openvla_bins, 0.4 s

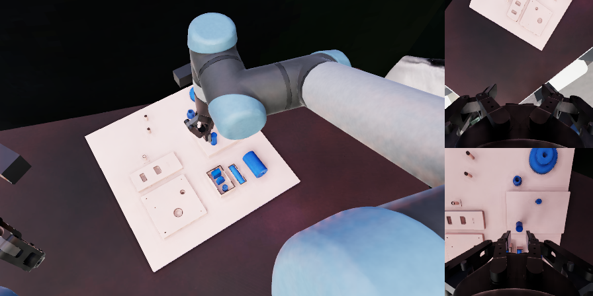R -17 -38 784, 0 49 87, 84 -47 26, 30. L -281 125 460, 0 51 86, 87 42 -25, 85. Camera 753, 0 -48 -88

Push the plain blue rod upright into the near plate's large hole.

128 129 131 128 128 128 91 128 128 128 128 128 128 255
